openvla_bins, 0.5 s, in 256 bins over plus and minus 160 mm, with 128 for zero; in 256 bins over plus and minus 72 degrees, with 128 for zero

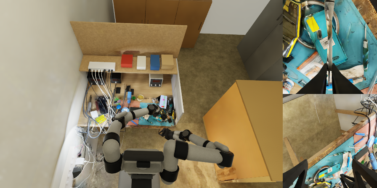R 172 333 1238, -55 23 80, -75 -55 -36, 67. L 130 188 1410, 4 48 87, -69 65 -32, 7. Camera 1369, 3 -51 -86

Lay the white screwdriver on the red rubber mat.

128 128 128 128 128 128 193 27 128 124 123 144 157 0
